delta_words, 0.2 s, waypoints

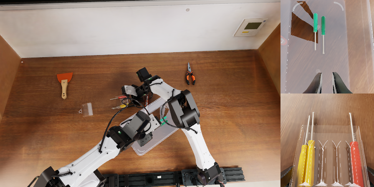R -71 925 417, -74 64 -19, -24 1 97, 75. L 44 806 209, 46 83 31, 56 -1 -83, 13. Camera 940, 1 89 45, 100 -1 0

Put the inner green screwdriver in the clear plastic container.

R right 0 tipaway 0 close 14 L up 15 away 5 tipaway 1 tipright 1 open 1
